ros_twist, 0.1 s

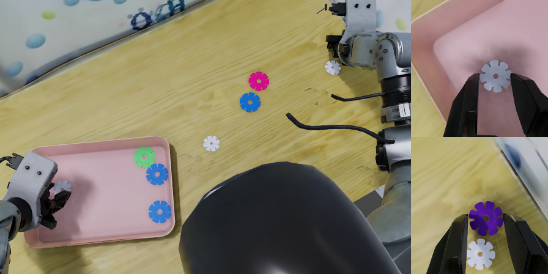R 339 -349 35, 50 -26 -83, -46 -89 0, 30. L 277 249 37, 32 -37 -87, -74 -67 1, 30. Camera 87 48 713, 25 -11 -96, -39 -92 0

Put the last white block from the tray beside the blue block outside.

right_twist: {linear: {x: 0.000, y: 0.000, z: 0.000}, angular: {x: 0.00, y: 0.00, z: 0.00}}
right_gripper: {position: 0.027}
left_twist: {linear: {x: -0.005, y: -0.040, z: 0.007}, angular: {x: 0.00, y: 0.00, z: 0.00}}
left_gripper: {position: 0.027}
